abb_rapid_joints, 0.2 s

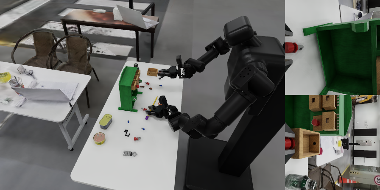R joints -11 -52 52 -119 -47 -1 -51, 473 -173 201, 97 5 -22, 6 -100 1, 20. L joints -35 28 -91 -75 59 -20 40, 506 50 24, 90 -25 -35, -27 -96 -1, 39. Camera 330 950 1042, 17 -70 -69, -97 -24 0
T_ROB_R: MoveAbsJ [-10.5,-51.7,51.6,-119.5,-47.2,-0.8,-50.9], vmax, fine, tool0;
T_ROB_R: g_MoveTo 20.0;
T_ROB_L: MoveAbsJ [-35.2,28.4,-90.6,-74.5,58.9,-20.0,39.7], vmax, fine, tool0;
T_ROB_L: g_MoveTo 39.1;

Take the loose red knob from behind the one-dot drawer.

T_ROB_R: g_MoveTo 9.2;
T_ROB_L: MoveAbsJ [-35.3,27.2,-90.2,-72.5,59.3,-20.1,38.8], vmax, fine, tool0;
T_ROB_L: g_MoveTo 39.7;
